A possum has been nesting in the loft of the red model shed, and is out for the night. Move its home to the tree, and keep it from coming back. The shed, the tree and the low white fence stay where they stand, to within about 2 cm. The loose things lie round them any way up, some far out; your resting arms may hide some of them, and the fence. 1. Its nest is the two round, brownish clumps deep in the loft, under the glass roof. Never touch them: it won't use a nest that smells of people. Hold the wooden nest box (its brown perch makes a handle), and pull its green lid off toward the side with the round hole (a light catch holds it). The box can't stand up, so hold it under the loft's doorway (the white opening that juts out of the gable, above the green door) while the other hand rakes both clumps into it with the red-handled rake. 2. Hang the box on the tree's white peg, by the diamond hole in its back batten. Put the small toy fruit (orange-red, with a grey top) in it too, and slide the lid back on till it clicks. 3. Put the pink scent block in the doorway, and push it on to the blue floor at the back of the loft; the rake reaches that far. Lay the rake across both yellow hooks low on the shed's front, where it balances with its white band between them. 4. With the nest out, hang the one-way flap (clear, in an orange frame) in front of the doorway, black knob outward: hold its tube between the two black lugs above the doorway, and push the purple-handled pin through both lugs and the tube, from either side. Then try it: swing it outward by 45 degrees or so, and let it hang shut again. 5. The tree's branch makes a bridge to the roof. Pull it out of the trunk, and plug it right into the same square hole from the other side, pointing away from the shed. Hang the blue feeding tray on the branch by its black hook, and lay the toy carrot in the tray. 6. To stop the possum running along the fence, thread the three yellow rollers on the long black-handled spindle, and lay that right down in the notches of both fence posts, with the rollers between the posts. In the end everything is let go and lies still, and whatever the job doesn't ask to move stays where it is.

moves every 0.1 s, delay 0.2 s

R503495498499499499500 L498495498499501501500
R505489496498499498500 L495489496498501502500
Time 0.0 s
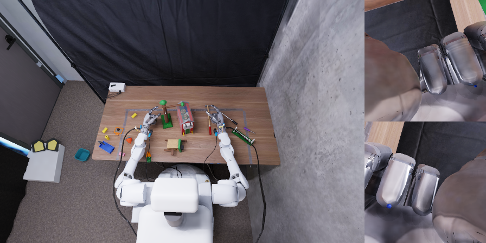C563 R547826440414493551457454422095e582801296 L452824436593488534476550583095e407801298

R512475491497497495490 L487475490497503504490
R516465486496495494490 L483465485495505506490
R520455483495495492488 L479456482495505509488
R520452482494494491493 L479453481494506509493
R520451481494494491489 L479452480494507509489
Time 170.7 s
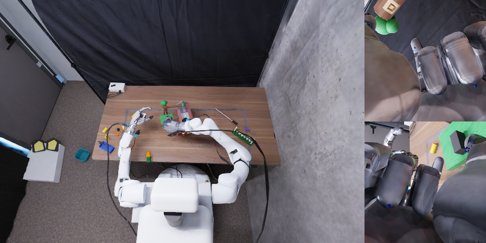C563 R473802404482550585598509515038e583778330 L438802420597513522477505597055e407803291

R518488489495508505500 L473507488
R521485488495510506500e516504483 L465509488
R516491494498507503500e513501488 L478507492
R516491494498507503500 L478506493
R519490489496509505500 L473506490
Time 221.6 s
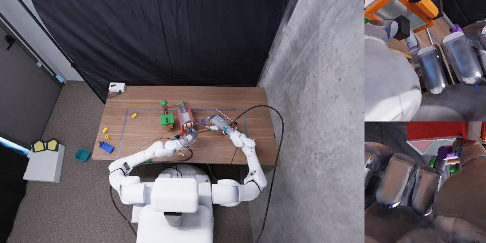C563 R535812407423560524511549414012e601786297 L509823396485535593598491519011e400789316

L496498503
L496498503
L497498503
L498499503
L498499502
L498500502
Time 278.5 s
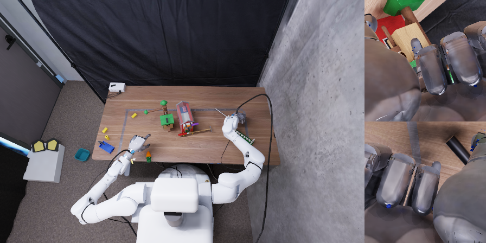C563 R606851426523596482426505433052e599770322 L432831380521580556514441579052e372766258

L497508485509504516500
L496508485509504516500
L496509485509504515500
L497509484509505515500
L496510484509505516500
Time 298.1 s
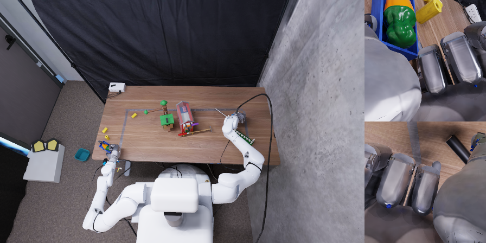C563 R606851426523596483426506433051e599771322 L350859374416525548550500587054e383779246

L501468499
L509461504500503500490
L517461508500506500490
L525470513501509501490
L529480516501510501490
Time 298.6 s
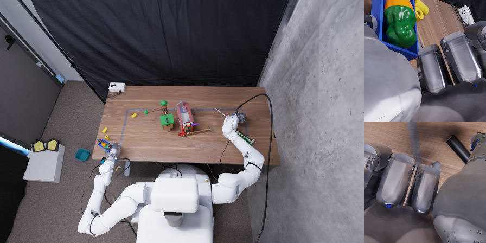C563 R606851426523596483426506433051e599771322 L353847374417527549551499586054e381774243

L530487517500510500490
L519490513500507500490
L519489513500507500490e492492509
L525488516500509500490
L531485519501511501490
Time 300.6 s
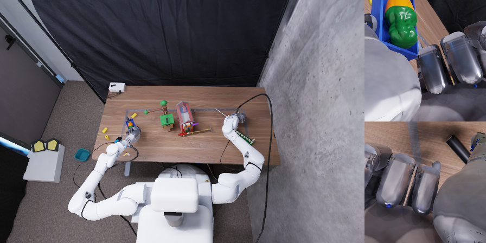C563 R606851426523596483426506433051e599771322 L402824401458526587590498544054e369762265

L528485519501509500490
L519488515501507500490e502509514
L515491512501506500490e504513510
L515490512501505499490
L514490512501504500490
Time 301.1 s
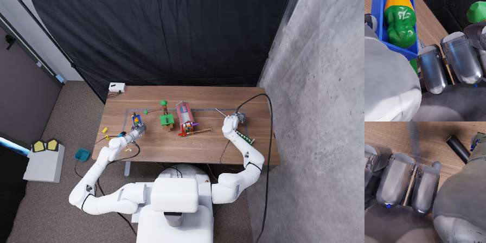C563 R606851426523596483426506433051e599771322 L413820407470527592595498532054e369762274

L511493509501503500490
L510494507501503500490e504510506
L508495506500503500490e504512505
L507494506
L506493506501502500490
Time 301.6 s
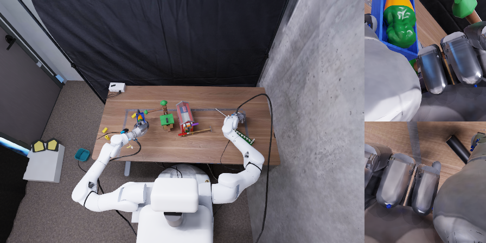C563 R606851426523596483426506433051e599771322 L419818410476526594597498525054e370765278

L507495505
L507496505501502500490
L504497504e503507503
L501498502e503507501
L500498501
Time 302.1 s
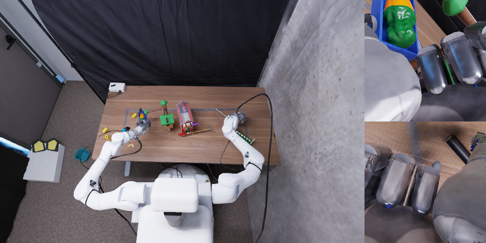C563 R606851426523596483426506433051e599771322 L422816412479526594597497522054e370766280

L499497502
L500498501
L500498501
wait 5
L502500501
L503501501
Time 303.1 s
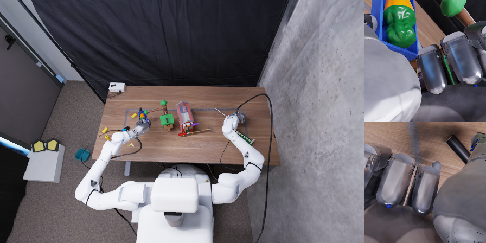C563 R606851426523596483426506433051e599771322 L422816413479525595598497522054e371768280

L508502502500501500490
L511503502500502501490
L514502504
L516502504
L519501504
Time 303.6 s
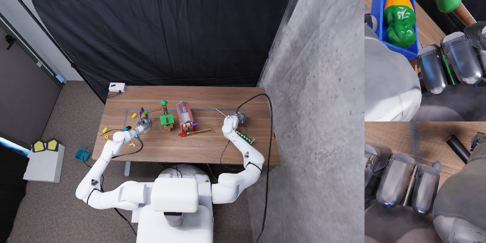C563 R606851426523596483426506433051e599771322 L425816414480525595598498521054e372769282

L520500504
L520499505
L518500504
L512500502
L509504502
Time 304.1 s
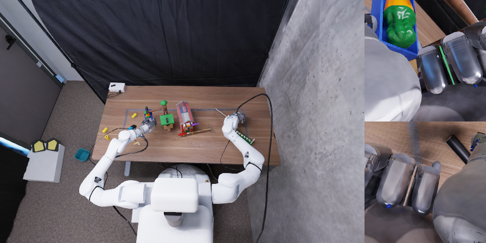C563 R606851426523596483426506433051e599771322 L433816416480525595598498521054e373772286

L507507502
L505506501
L502507500
L500508501
L501509500
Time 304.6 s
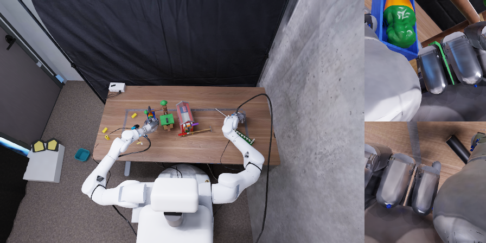C563 R606851426523596483426506433051e599771322 L437817417481525595598498520054e375774288

L501508500
L500508500
L500506499
L500504499
L500503499
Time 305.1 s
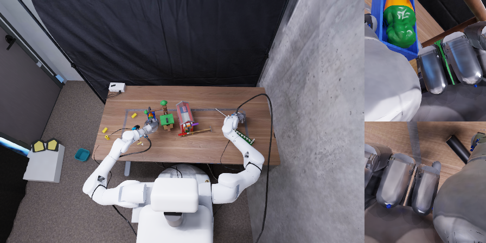C563 R606851426523596483426506433051e599771322 L437820417481524595598498520054e376776288

L500503499
L500503499
L500503499
L500502499
L500502499
L500502499
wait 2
R500503501500500500490 L500502499
R500506502500500500490 L500503499
R501512504500499500500 L500503500
R502517506500498500500 L500502500
R502519506500498500495
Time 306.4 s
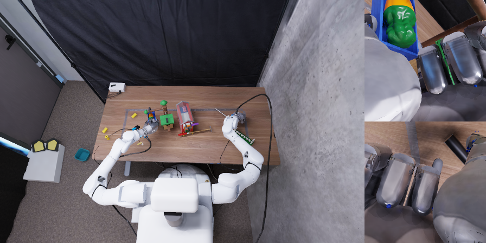C563 R606853427523596483426506433041e598772322 L437821417481524595598498520054e376776288

R503519506500499500495
R503515505 L500501500499501500527
R502512504 L500501500499501500527
R501506503 L500500495500500500522
R501504501 L501497492
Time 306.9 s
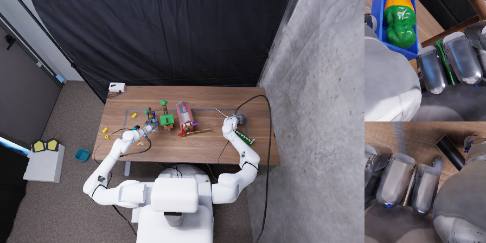C563 R607861430523596484427506431036e594775324 L437822417481525595598498520063e376776288

R500500500 L500500500
R500500500 L500500500
R500497496 L500497500
R501497496 L501496500
R501498498e503500498 L500496501
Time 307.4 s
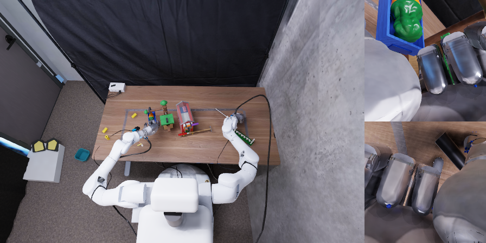C563 R607861430523596484428506431036e593775324 L437823415481526595598498520076e376776287

R501500499500500500464 L500496502
R501500499500500500464 L500496502
R501500500500500500492 L500496501
R501500500500500500492 L500497501
R501500500500500500492 L500498501
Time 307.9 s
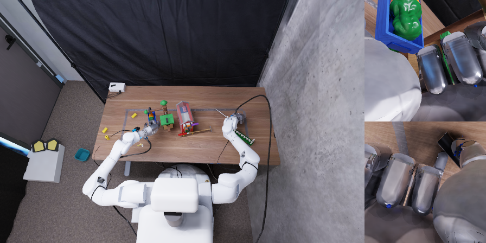C563 R607860430523596484427506431010e594775323 L437823415481525595598498520076e375776287

hold
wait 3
R501500499500500500514 L501500496
R501500499500500500510 L501499491
R500500500500500500516 L501500481
R498500501500500500511 L501501473
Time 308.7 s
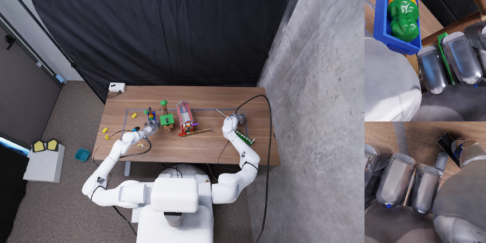C563 R607860430523596483427506431013e594775323 L438822414481525595598498520076e375775285

R499501501501499501506 L494503466
R499502501 L486504464
L487506475
R501501500500500501500 L480511482499495500500
R501501500500499502500 L472511485500491499500
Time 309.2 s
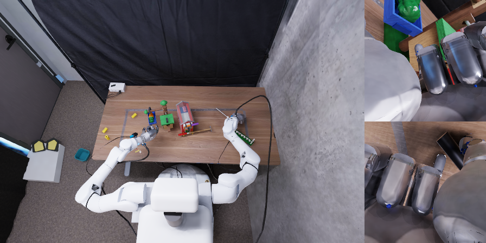C563 R607861430523596484428506431025e595775323 L435821402481524595598497520076e372770275

R502501500 L474511487500492499500
R501501500 L474513491500490499500
R499502501 L468514495501486499500
R499502500 L471514495501488499500
R498502500500499502500 L471514495501488499494
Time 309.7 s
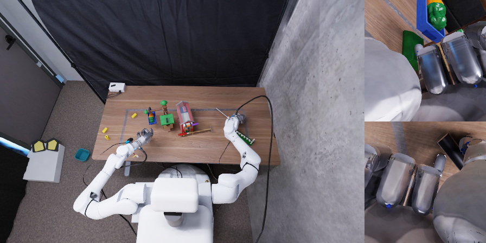C563 R608861430521596485428505430025e595775322 L423825398468523592594496534076e372770265

R498502500 L466514496501486499494
R498501501 L470513495501487499500
R498501500 L470513495501487499500
R498501500 L468514496500487499500e505506492
L470515495500488499500e504505495
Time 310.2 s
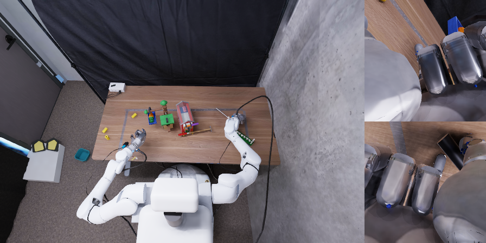C563 R608861430520597485429504430026e595775322 L407830397449521583584493553073e376774258

R499501500500499501473 L471514495500488499500
R499501500500499500473 L468516495500486499500
R501500500500500500489 L471515496500487499500
R501500500500500500489 L471513497500488498494
R500500500500500500489 L468513497500487498494
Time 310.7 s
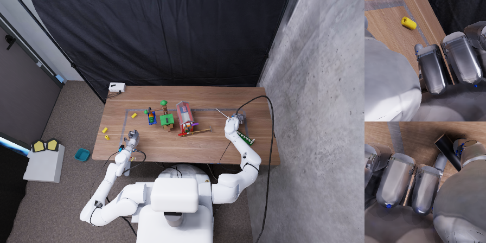C563 R607862430520597485429504429014e596775322 L392836395431521570570492571073e379778255

L469512497499487499500
L470512498499487499500
L468513498499487499500
L470513497499488499500
L470513497499488499495
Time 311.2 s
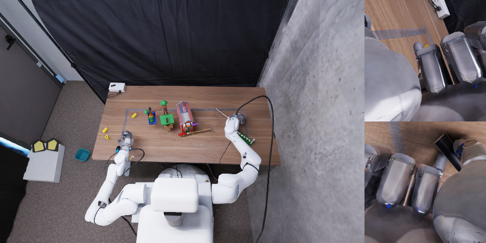C563 R607862430520597485429504429014e596775322 L376842394418522553552491585066e383783255

L469513498499487499495e503507511
L471513498498488499500e502506512
L483507500499493499500
L486506500499494499500
L485507498499494499500
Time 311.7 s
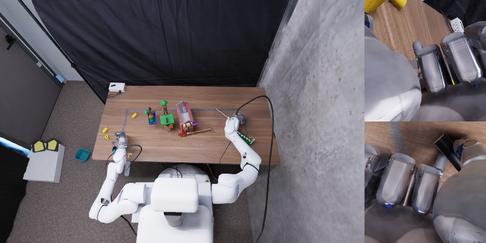C563 R607862430520597485429504429014e596775322 L361847393410524535534492594061e385787259

L485507498499494500500
L488506499499495500500
L491506499499496499500
L493505499499497499500
L493504498499497500500
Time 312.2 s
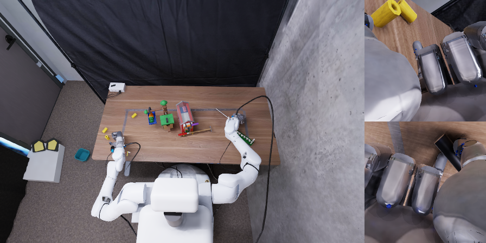C563 R607862430520597485429504429014e596775322 L355850393407525526525493596061e387789262

L493504499499497500500
L493505499499497500500
L495504499
L498503499
L500503499
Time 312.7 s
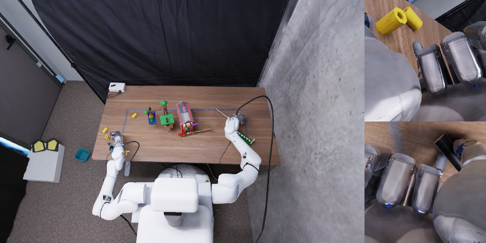C563 R607862430520597485429504429014e596775322 L351851393406526522521494598061e387790264

L500502499
L500502499
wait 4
L499502501500498499496
L497504502500497500500
L494506505501495500492
L491508507501494500494
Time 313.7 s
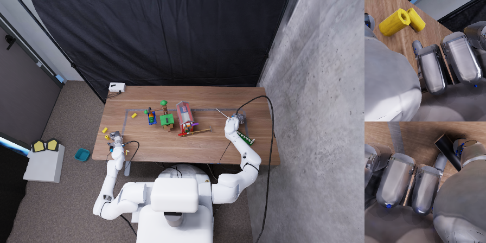C563 R607862430520597485429504429014e596775322 L350852392405526520519494598058e388791265

L490508509501493500493
L491506509501493500500
L495503507501496500500
L496502506501498500500
L495503505501498500500
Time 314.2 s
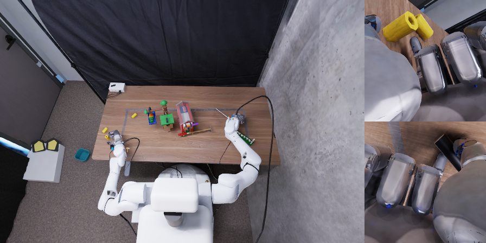C563 R607862430520597485429504429014e596775322 L346856395404526510509494599045e392795271

L495504504501497500500
L496503504
L496503504
L495503504
L496502504
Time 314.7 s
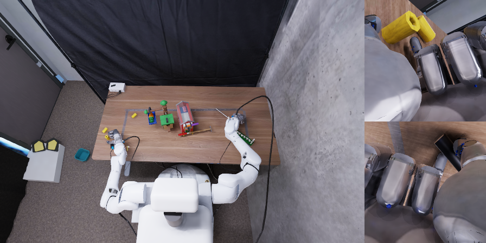C563 R607862430520597485429504429014e596775322 L344858397404526507505493600045e393796274

L498501502
hold
L500499501500499500460
L500499501500499500460
L500499501500500500482
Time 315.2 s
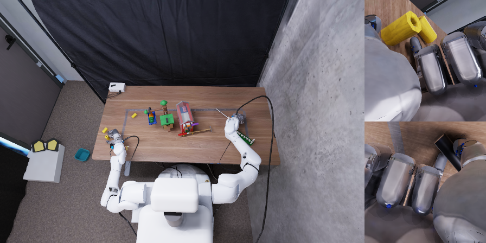C563 R607862430520597485429504429014e596775322 L343859398404526506505493600033e393797276

L500500500500500500482
L499500500500500500482
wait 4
R500494500 L500493500
R500489500 L500487500
R500475499 L503474499500501499490
R500463499501501501490 L507466497500503497490
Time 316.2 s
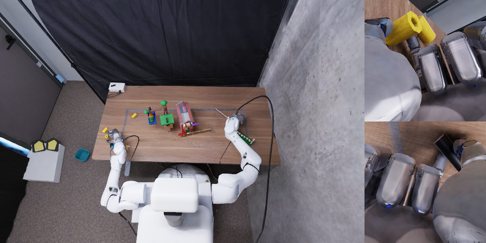C563 R607861429520597484429503429014e597775321 L343858398404526506505493600021e393796275

R494454493502502504490 L519463495501507494490
R489450486502502507490 L530465490501511490490
R485449480502502509490 L537468487501513488490
R483450476502503510490 L536467486501513488490
R480452474502503511490 L537468485500513488490e484475473
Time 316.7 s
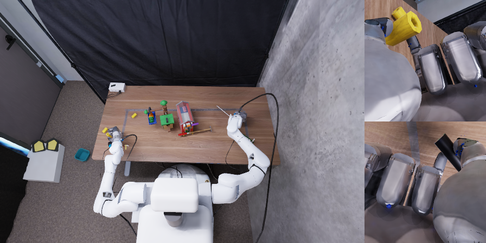C563 R604843424513598484427498432014e605767316 L354843396409539517515491598021e387790266

R478454473502502511490 L537467486500514488490e485475476
R476457471502501512490 L536468486500514489490
R474460470502500513490 L536469486501513488490
R476467474503499511490 L531472488501511490490
R479473478503499509490e507497475 L525477490501509491490
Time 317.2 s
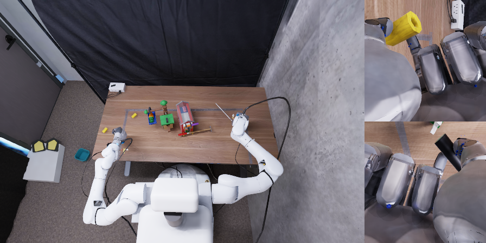C563 R593822409491598485426483435014e615757305 L375828390429559538536484592021e381780255

R480478478502499509490e505503475 L523479491500509492490
R487488485501500507490 L512487495500505496490
R487489486501499506490 L513486496501505496490
R482487482501499508490 L523484493500508492490
R477485478501498510490 L526480492500509491490
